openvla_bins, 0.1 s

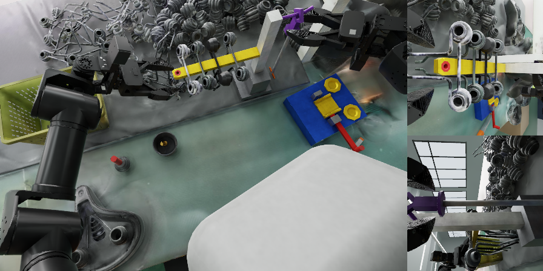R 231 -290 710, -94 -23 26, -30 91 -28, 43. L -81 -162 781, 82 -9 56, 30 91 -28, 65. Camera 894, 0 -29 -96

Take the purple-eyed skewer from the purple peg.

128 128 128 128 128 128 117 123 129 126 128 128 128 183
